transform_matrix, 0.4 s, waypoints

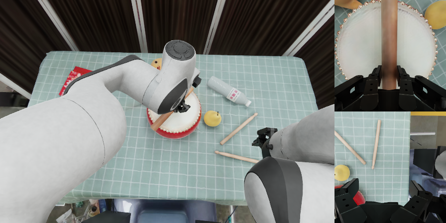R 328 -252 306, -3 -1 -100, -100 1 3, 85. L 528 -4 167, -2 2 -100, -59 -81 0, 26. Camera 248 -5 844, 35 3 -93, 9 -100 0
right matrix: -0.012 -1.000 -0.026 0.328 -1.000 0.012 -0.014 -0.252 0.015 0.026 -1.000 0.306; gripper: 0.085
left matrix: 0.810 -0.586 -0.022 0.528 -0.586 -0.810 0.016 -0.004 -0.027 0.000 -1.000 0.167; gripper: 0.026

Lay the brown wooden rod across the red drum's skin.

left matrix: 0.809 -0.588 -0.005 0.541 -0.588 -0.809 -0.002 -0.009 -0.002 0.005 -1.000 0.159; gripper: 0.000
